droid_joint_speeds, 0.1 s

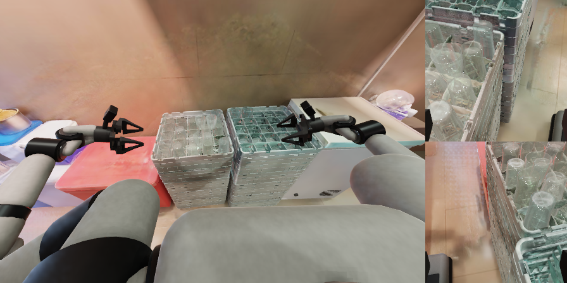R joints 8 66 16 -114 41 7 -79, 478 -236 1037, 14 90 -41, 99 -15 0, 90. L joints 25 69 42 -109 48 9 -84, 454 338 1049, 31 -86 -40, -94 -34 1, 89. Torso joints 688. Base. Camera 64 61 1410, 70 -1 -71, -2 -100 0

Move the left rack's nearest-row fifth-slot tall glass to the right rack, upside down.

[0.00, 0.00, 0.00, 0.00, 0.00, 0.00, 0.00, 0.01, 0.00, 0.00, 0.00, 0.00, 0.00, 0.00, 0.00, 0.01, 0.000, 0.047, 0.017, -0.01]
